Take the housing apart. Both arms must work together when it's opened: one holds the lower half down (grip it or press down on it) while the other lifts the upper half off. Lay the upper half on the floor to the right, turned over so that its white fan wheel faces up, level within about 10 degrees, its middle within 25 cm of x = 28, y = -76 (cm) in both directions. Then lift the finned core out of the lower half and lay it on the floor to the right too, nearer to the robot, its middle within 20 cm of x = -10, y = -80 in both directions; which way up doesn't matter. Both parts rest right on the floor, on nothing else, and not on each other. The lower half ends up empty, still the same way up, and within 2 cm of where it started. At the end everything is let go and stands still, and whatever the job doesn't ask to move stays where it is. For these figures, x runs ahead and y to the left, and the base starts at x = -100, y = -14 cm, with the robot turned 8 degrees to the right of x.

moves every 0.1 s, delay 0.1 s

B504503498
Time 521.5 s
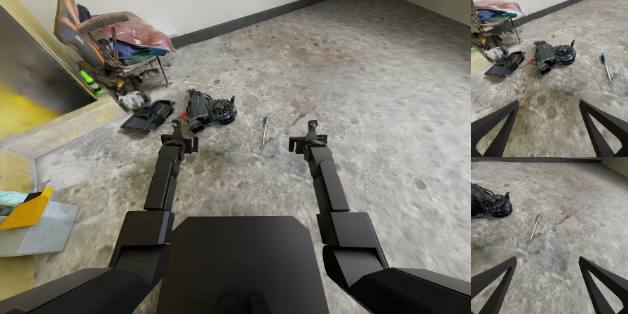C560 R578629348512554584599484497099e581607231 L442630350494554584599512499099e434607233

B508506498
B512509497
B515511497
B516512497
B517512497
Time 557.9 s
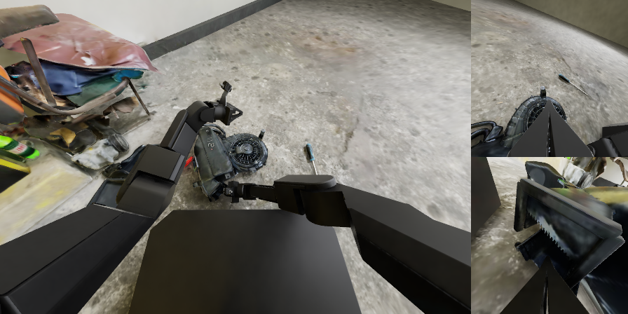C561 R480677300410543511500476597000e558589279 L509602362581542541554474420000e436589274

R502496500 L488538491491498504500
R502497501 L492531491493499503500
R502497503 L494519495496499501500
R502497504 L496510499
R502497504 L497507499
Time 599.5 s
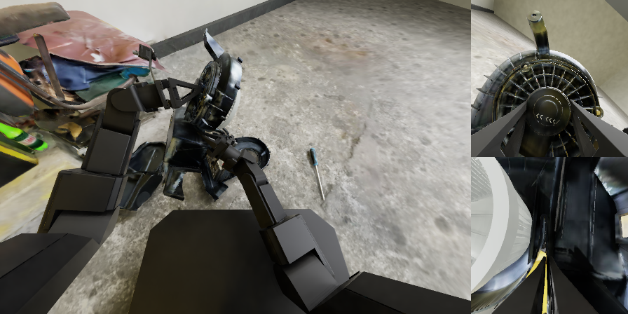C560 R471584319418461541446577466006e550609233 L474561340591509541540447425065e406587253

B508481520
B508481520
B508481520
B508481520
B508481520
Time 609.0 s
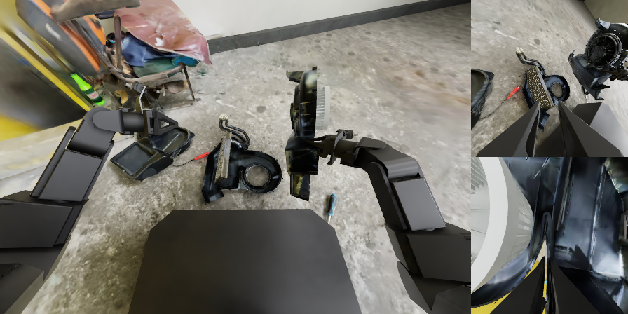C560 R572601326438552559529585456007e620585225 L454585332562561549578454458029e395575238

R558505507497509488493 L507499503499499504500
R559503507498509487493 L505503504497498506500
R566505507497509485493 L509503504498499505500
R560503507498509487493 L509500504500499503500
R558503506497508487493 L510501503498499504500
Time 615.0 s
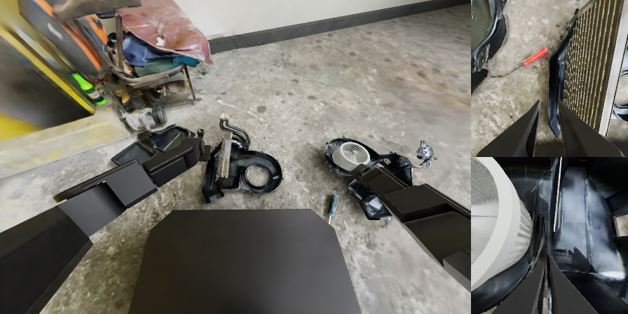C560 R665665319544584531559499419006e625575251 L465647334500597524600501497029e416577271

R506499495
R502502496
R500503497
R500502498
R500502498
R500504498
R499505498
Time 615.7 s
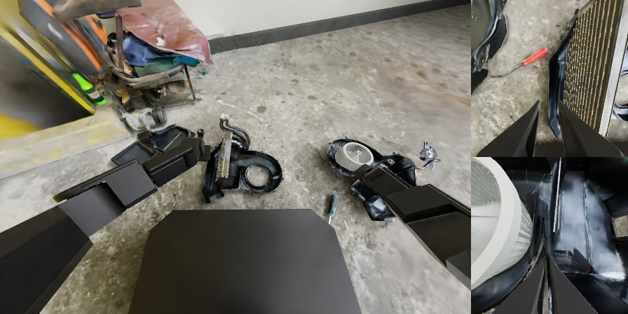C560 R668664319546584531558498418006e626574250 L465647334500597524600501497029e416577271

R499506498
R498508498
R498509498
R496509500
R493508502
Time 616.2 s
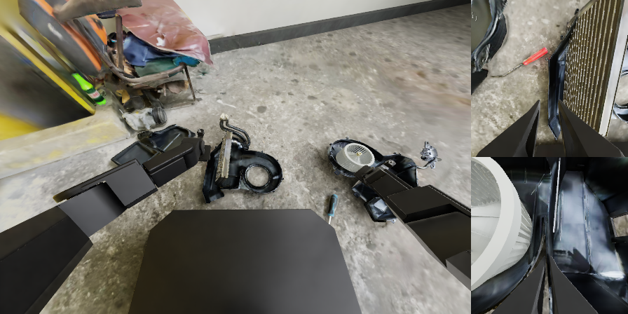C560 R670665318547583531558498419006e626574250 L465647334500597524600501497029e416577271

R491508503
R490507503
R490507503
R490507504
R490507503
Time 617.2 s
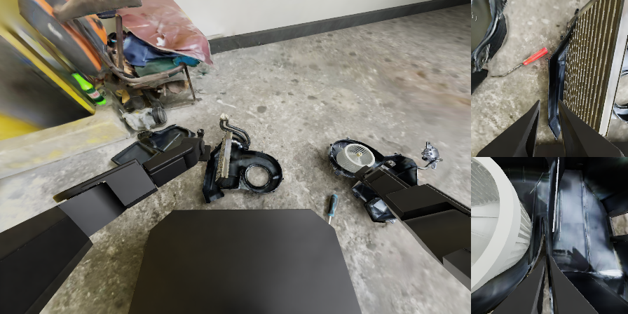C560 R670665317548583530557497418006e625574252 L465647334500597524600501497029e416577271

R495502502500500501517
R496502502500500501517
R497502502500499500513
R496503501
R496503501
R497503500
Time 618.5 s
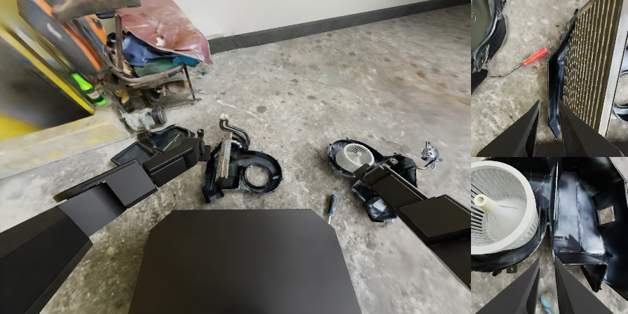C560 R659653313547584527555496417028e631572240 L465647334500597524600501497029e416577271

R469449501503497500522
R466450502502496500500
R466463504502494501500
R467475505502492501500
R470486500500493501500
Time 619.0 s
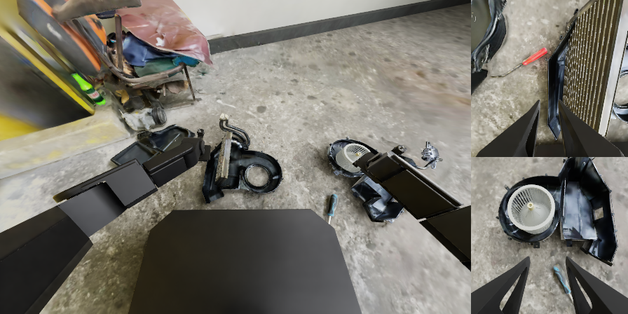C560 R643632315544584531558500419056e636567235 L465647334500597524600501497029e416577271

R469491502501492501500
R469493504501492501500
R467497504501492502500
R477498503501494501500
R474497505501495502500
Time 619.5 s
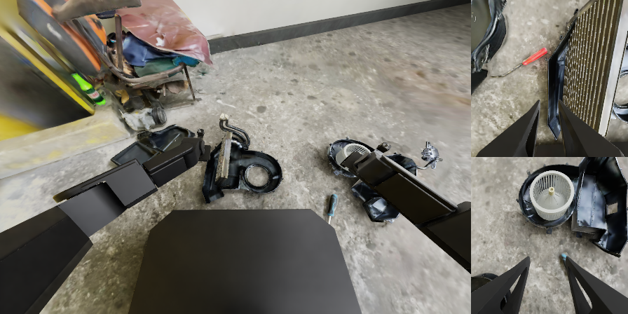C560 R627630315537586536568502427056e636567236 L465647334500597524600501497029e416577271

R469498506501493502500
R461498508502491503500
R472500504501494503500
R474499505501494503500
R471498506501494502500
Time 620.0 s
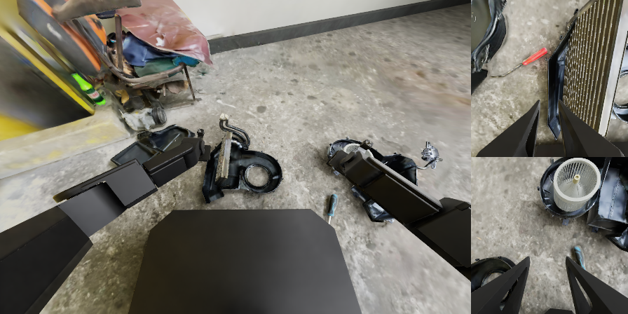C560 R613630317528587541575506434056e633570239 L465647334500597524600501497029e416577271

R462498507501492503500
R471499504501494503500
R475499504501494502500
R472499505501493502500
R462499507501492503500
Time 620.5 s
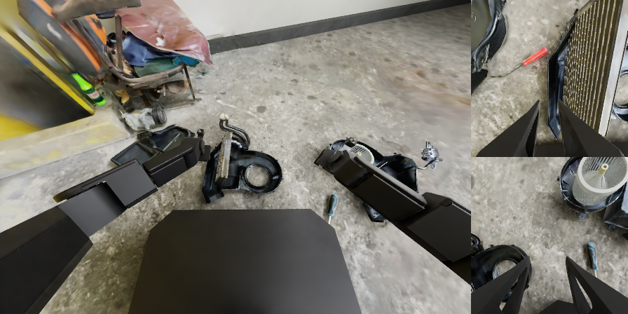C560 R598629320520587544581510443056e630572244 L465647334500597524600501497029e416577271

R472499505501494502500
R474499504501494502500
R472499504501494502500e490509507
R462498506502492504500e486512510
R470500504501494504500
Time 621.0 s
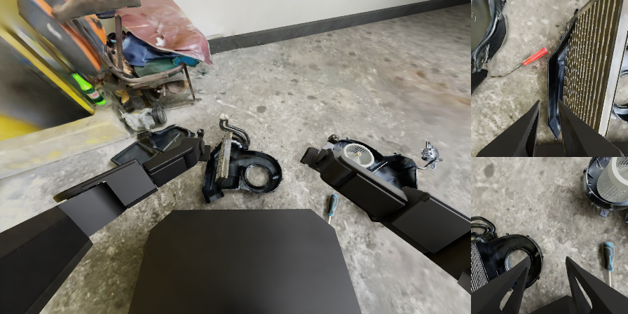C560 R580629323508587548588516455056e624576250 L465647334500597524600501497029e416577271

R476500503500495502500
R473499505501494502500
R463500507501492503500
R474501503500495502500
R478501505501495501500
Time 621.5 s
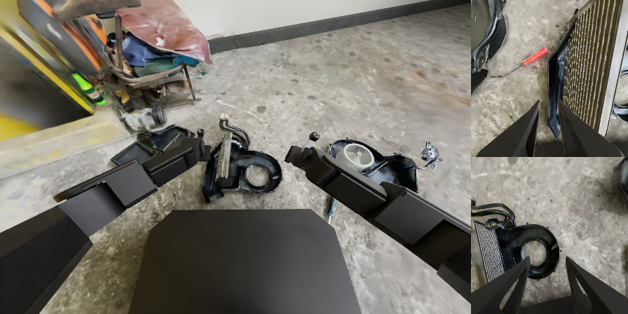C560 R565629324499587549591521464056e618579255 L465647334500597524600501497029e416577271

R474501505501494502500
R466502506501493503500
R478503505500495502500
R481505504500496501500
R477505506500495501500
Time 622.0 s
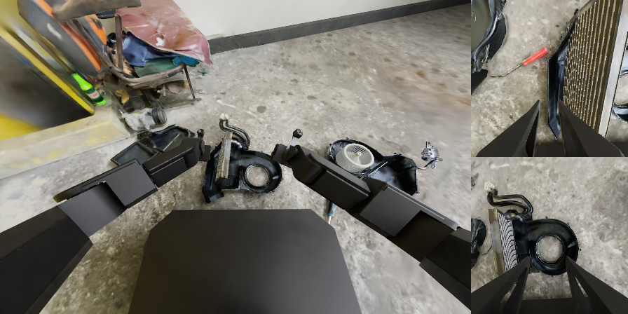C560 R550628326488586550593527475056e612582260 L465647334500597524600501497029e416577271

R466504506500493502500
R478503505500496501500
R481505505500497500500
R477507506500495500500
R467506507500494502500
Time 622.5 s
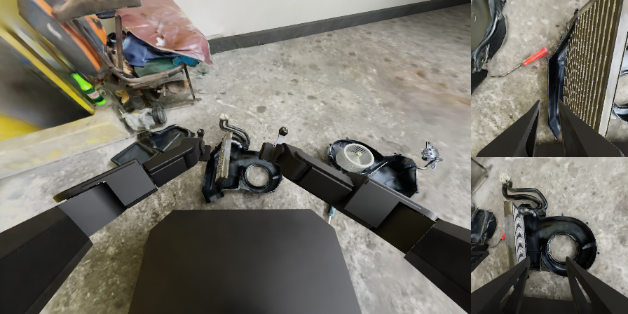C560 R536628329479584549594532486056e605583266 L465647334500597524600501497029e416577271

R480505505500497501500
R482510504500498500500
R478514505
R468514505499498500500
R478510504
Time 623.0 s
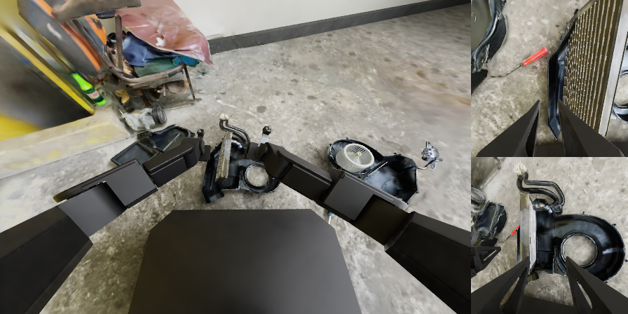C560 R520630331472583548593535493057e595586270 L465647334500597524600501497029e416577271

R485514505
R481518506
R472520505
R477515503
R489515504
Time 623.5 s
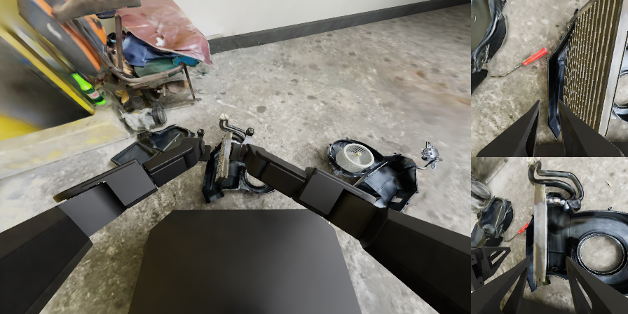C560 R503634332470583547593537495057e581589273 L465647334500597524600501497029e416577271

R493514505500501497500
R491513504
R489510502
R494510502
R499510503
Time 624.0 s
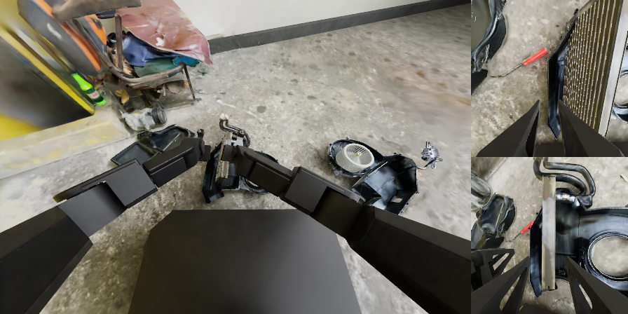C560 R497638333471583547593536495057e574590275 L465647334500597524600501497029e416577271

R500509503
R499508503
R498508502
R498508502
R501507502
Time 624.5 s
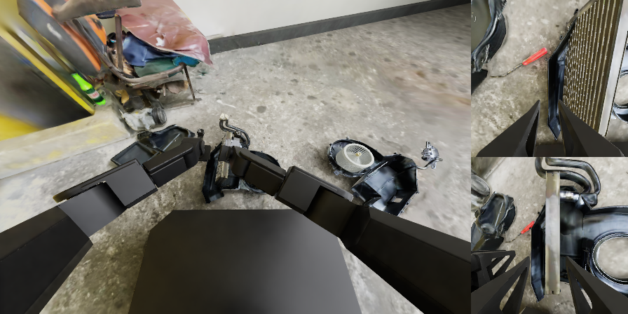C560 R494640334471583547593536495057e570590275 L465647334500597524600501497029e416577271

R503506502
R506505502
R505505501
R505504501
R505504501
R504504501
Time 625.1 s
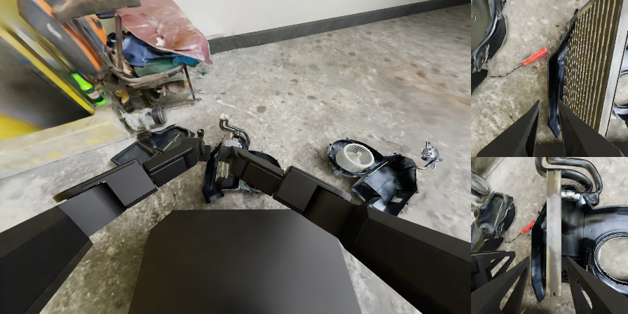C560 R494640334471583547593535495057e569590275 L465647334500597524600501497029e416577271

R503503501
R503502500
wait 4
R499511506 L499515504
R497521511 L499530507500501500500
R500526511 L497535505
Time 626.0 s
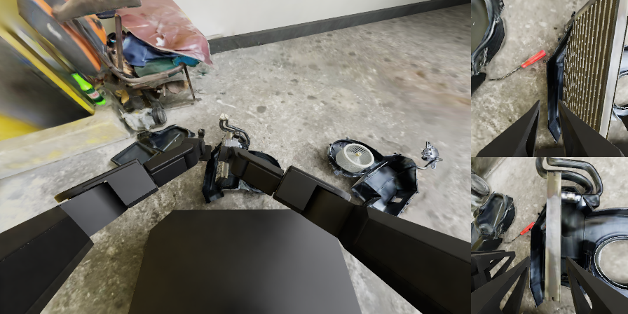C560 R494643335472583549594535496057e569590275 L466650336501596526600500495029e417578271

R498524512498502500500 L494537503497499501500
R497523514 L494538504
R498521512498503500500 L492536503498498502500
R499520509497503500500 L494530502
R497517508 L494524502
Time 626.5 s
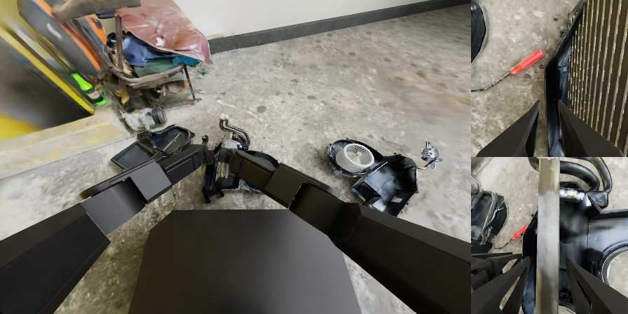C560 R492653341473583549594534496057e563589276 L466665339502597526600500493029e425581273

R497514508 L495520503
R498511506 L495516502
R498509505 L496512503
R497508505 L496508505
R496507504 L497507506
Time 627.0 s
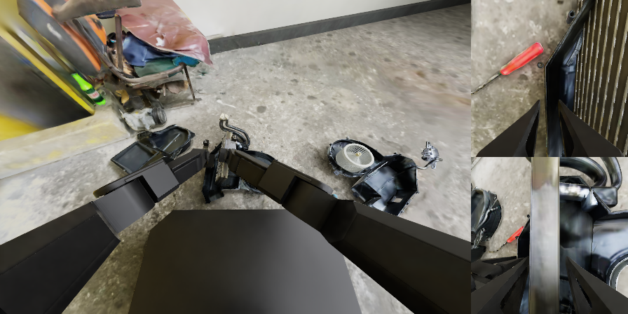C560 R491659344473583548594533495057e558588279 L465674339501597524600501494029e431583275

R496507504e493494508 L498507506
R497507504e493494508 L498507505
R499507506 L498507505
R496505501 L497504505
R496503498499500500460 L498501504500499500471
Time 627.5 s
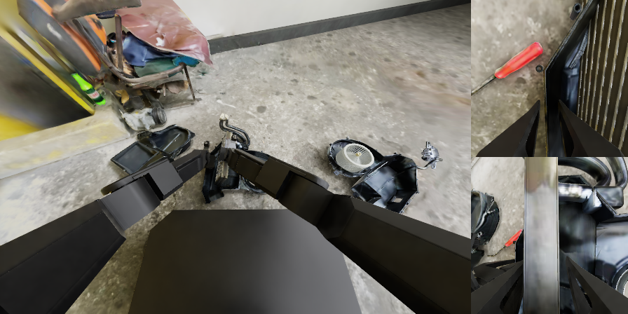C560 R491662346473584548594534493057e555586281 L465677340500597524600501494029e434583276

R496501499500500501460 L498500504500500500471
R497501499500500501460 L498499504500499500486
R501503499499500500470 L498499504
R501503499499500500470 L498499504
R501503499499500500470 L498499504
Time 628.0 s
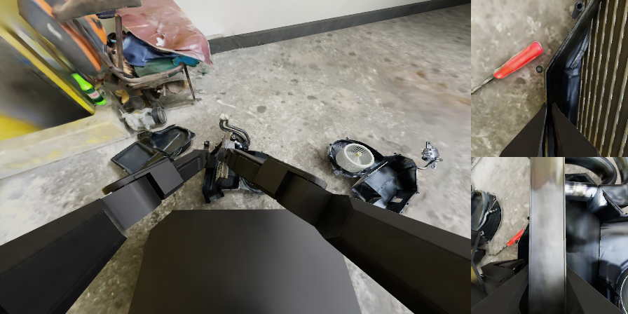C560 R489662346472583548594535494031e554586281 L465677340501597523600500494006e434583276

R501503499 L498499503
R502503500 L498499503
R502503499 L498499504
R502503499 L498499503
R502502499 L498499503
R501502499 L498500503
L498500503
L498500503
R501502499 L498499503
R501502499 L498499503
R499496502 L497500503
R497491505 L496500503
R494485507 L494500503501500502496
R493480510 L492501503
R493482510 L492501503
R490478512504499502490 L490501502501499503496
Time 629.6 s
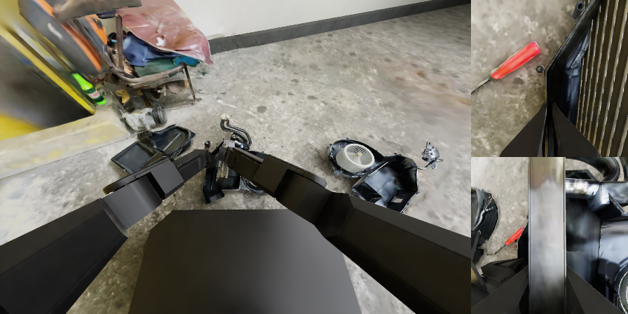C560 R490661346474586545594533492031e554585282 L467677340502597523600499493006e435583277

R488475514504499502490 L488501503501498503496
R487472516504499503490 L488501503501498504496
R486473516505498503490 L487501502501499503495
R485472516506498503490e502490512 L487501503501499503495
R485470517506498504490e501489513 L488501502501499503495
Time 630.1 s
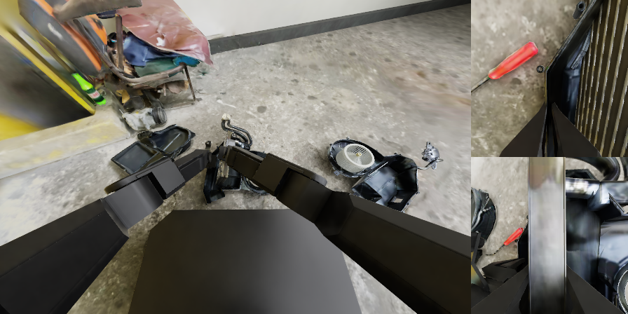C560 R491661346476587543595531490031e554584283 L467677340502597523600500493006e435583277

R484468518506497503490 L487501502501499504495
R482467519506498504490 L485502502500499504495
R481466519506498504490 L484502502500499504495
R480467518506498505490 L483502502501499504495
R480469517507498505490 L482503500500498504495
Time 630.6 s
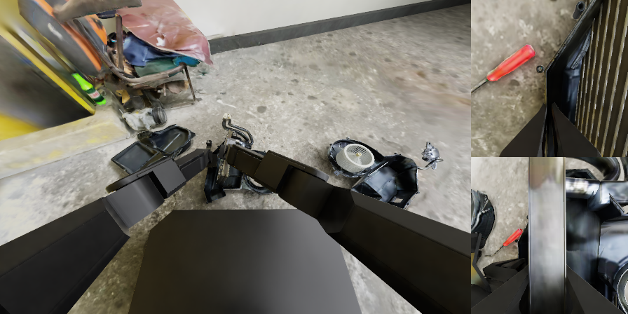C560 R492660347477587543595530490031e555582285 L469677341502597523600499492006e436583277

R480470516506497505490 L482504499500498504495
R480470516506497505490 L482504499500498504495
R480470516506498505490 L482504499500498504495
R480470516506498505490 L482504499500498504495
R480470516507498505490 L482504499500498504495
R480470516507498505490 L482504499500498504495
R479470516506497505490 L482504499500498504495
R479467517506497505490 L481504499500499504495
R480467517506498505490 L481505498500499505495
R479467517506498505490 L480506497500498505495
R478466517506497505490 L479507496500498505495
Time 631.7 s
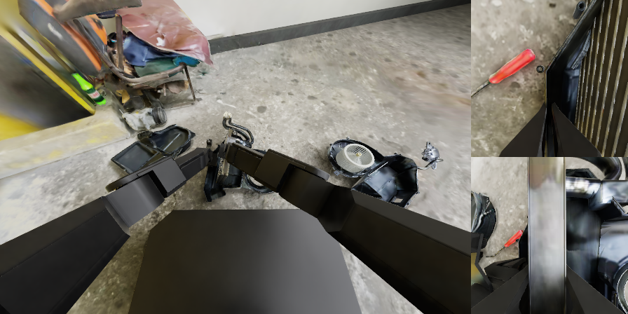C560 R492658348478588543595529490031e555582286 L469676342502597524600500492006e436582278

R477465518506497505490 L479507495499498505495
R477464518506497505490 L478507495499498505495
R477466518506498505490 L478508494499498505495
R480470516507498504490 L479508494499498505495
R487481511505499503490 L485505495499499503496
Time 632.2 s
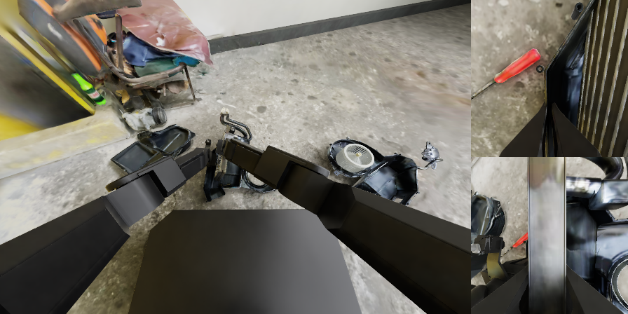C560 R489652350476586544595531491031e554580287 L467676342500597524600502493006e436582278

R488487505503499503490 L486505495
R489488505503499503490 L486504497
R488488505503499503490 L487504497
R489489504502499503490 L489504497
R491492503 L494504497
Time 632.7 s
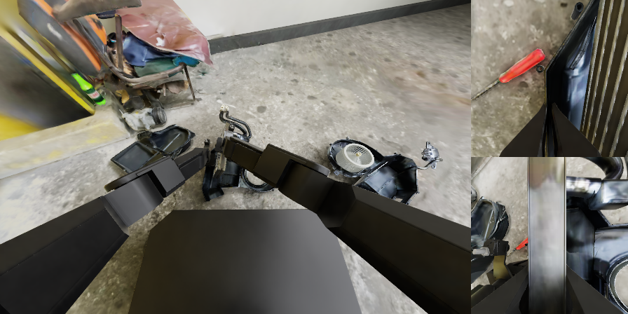C560 R488651352474585546594533492031e554580288 L465676342498597524600504494006e435582278

R494494503 L497503497
R496495503 L498503498
R499497503 L498503498
L499503498
L500502498
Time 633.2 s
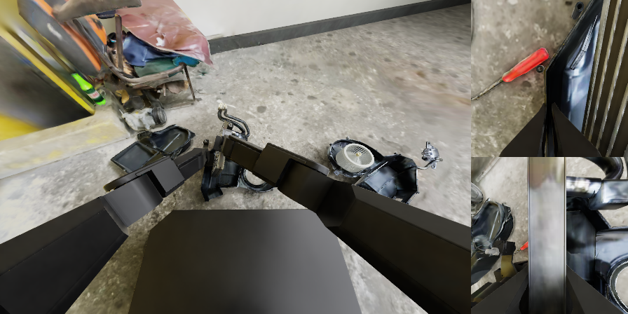C560 R486648352473584546594534493031e554579288 L463676342497597524600504494006e435582278

L500502498
hold
L500502499
hold
L500502499
hold
R503487500 L504501499500501499495
R507472500 L508501498500501497495
R506471504503499501490 L509500498
R511469505504499501490 L512500498500500496495
R518469500 L518499499500500495495
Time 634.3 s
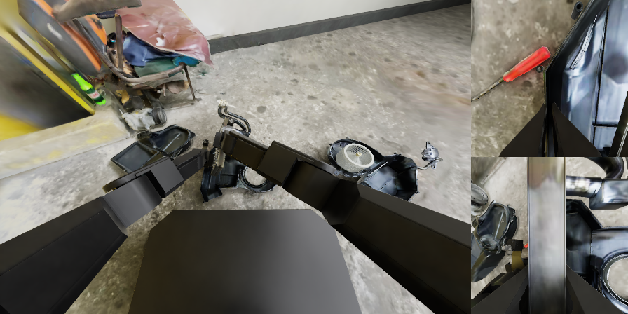C560 R488640352473585546594534492031e558579289 L463677342497597525600504494006e435582277

R514478499 L518499499500500495495
R520485496502500500490 L518499499500501495495
R533492491500503498490 L518498499500501495495
R535494488 L517498500500500496495
R539502485500503499490 L516498500500500496495
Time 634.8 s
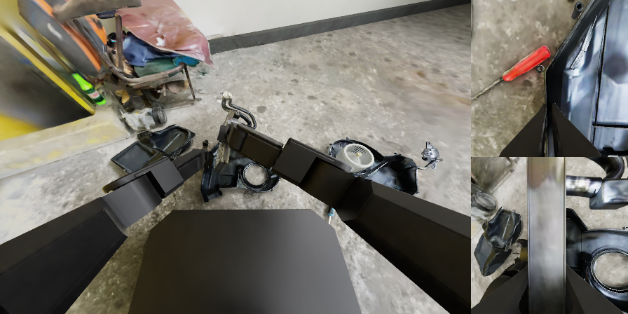C560 R495628351473583548593535492031e569578289 L463677341498597525600504495006e434582277

R540506480499503499490 L517498500500501496495
R540506478498503499490 L516498500500501497495
R530503486 L514498500500501497495
R531501488500503500490 L509498501
R537501485500504500490 L507499502
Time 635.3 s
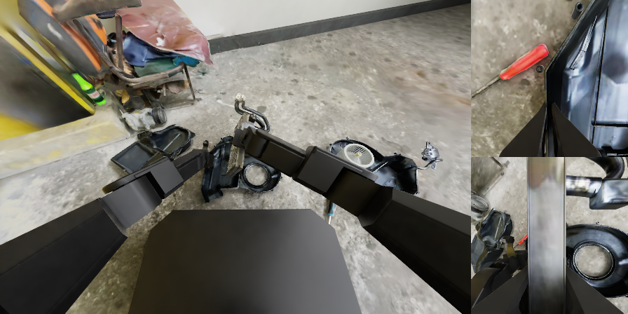C560 R510627345476584549593534488031e583580284 L464677341499597524600502495006e434583277

R541502480499504500490 L505499503
R537506485499504499490 L504499502
R536505487499504499490 L504499502500500500525
R537502484499504499490 L504499502500500499525
R540501480499504500490 L504499503501500499519
